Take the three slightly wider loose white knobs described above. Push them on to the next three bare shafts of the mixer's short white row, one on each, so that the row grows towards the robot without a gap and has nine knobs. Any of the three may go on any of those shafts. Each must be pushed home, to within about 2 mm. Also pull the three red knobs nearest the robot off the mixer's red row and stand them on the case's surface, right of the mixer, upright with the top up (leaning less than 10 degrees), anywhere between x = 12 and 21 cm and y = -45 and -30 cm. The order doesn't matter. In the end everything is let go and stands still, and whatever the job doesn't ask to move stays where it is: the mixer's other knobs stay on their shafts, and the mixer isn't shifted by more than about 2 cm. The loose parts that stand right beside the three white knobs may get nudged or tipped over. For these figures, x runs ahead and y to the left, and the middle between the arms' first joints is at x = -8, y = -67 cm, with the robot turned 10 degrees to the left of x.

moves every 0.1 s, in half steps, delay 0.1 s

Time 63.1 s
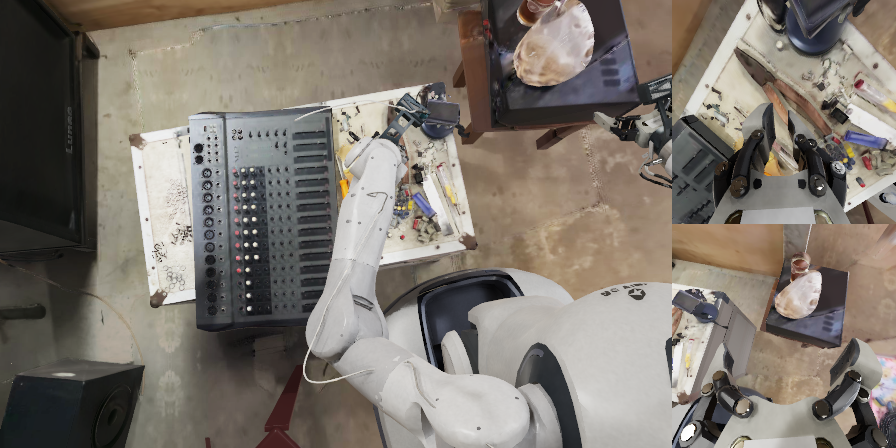C583 R637759348473557577594498535127e674756229 L532805340526586544577509436015e504728237

L506508526503508500500
L503514522504508501500
L506516519503508500500
L502512514
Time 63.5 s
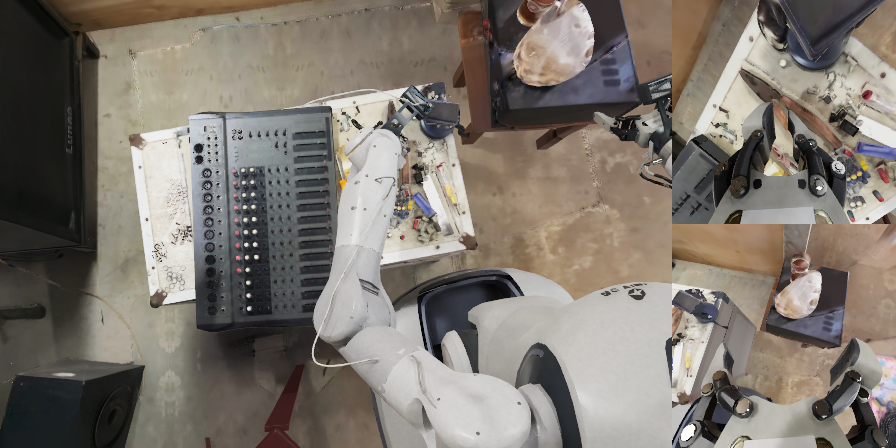C583 R637759348473557577594498535127e674756229 L533807343529585544573511433015e507727242

L502510514502504501500
L503508512
L503508512503504500500
L503506512
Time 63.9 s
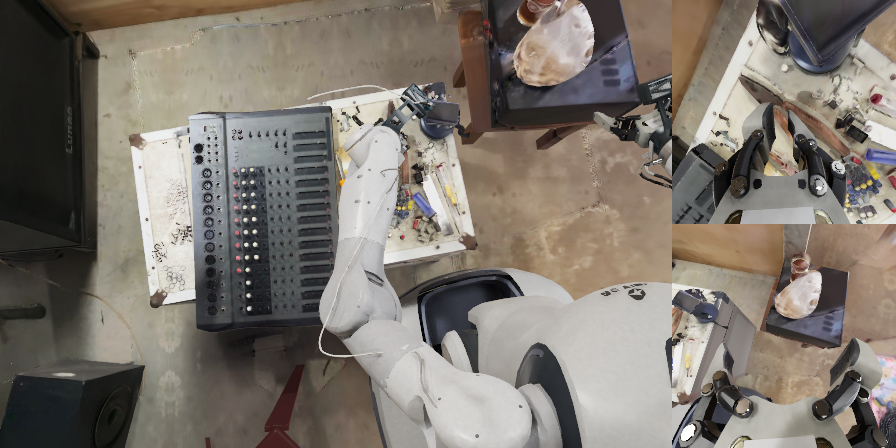C583 R637759348473557577594498535127e674756229 L534809346529584545571512431015e509727245

L502506511503504500500
L501502506
hold
hold
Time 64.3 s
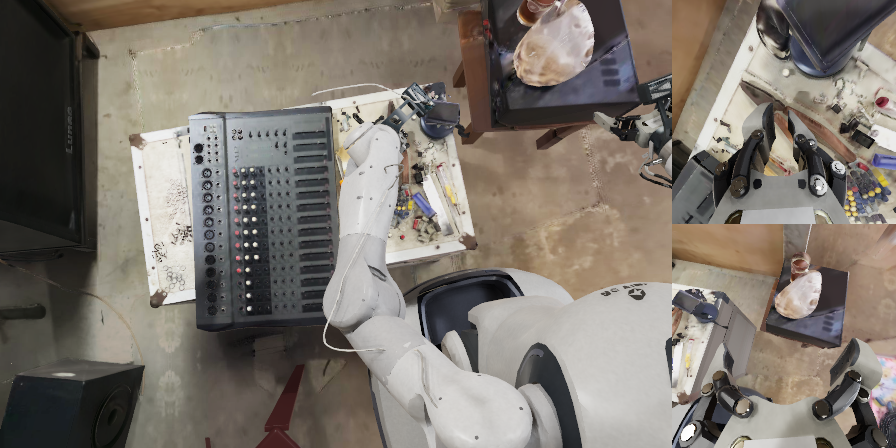C583 R637759348473557577594498535127e674756229 L534810347530584545570512430015e511726247

hold
L515506516
L528510526
L530506524
L519506519
